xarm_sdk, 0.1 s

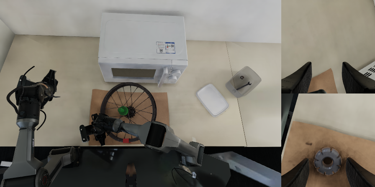R 116 181 23, -8 24 -97, 95 30 -1, 52. L 284 350 255, 44 14 -89, 86 -34 37, 41. Camera 17 2 984, 32 -6 -95, -1 -100 6
right.set_servo_cartesian([115.5, 180.7, 23.3, -179.4, -14.8, 107.2])
right.set_gripper_position(445)
left.set_servo_cartesian([284.4, 350.0, 254.6, 157.4, -15.5, 74.7])
left.set_gripper_position(353)

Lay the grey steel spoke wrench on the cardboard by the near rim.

right.set_servo_cartesian([116.0, 178.5, 29.7, -178.8, -14.2, 106.3])
right.set_gripper_position(441)
left.set_servo_cartesian([284.3, 350.1, 254.6, 157.4, -15.5, 74.7])
left.set_gripper_position(361)
